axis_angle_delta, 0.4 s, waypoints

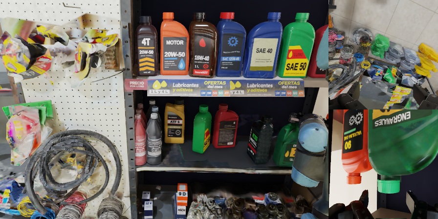R 491 -735 235, 65 -74 -17, 75 66 0, 66. L 375 536 426, 48 -1 -88, 1 100 -1, 88. Camera -100 78 614, 87 -30 -39, -33 -95 0

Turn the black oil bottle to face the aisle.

right position: -2.3 1.5 2.0; rotation: 0.23 0.12 -0.97 25.1; gripper: 6.6
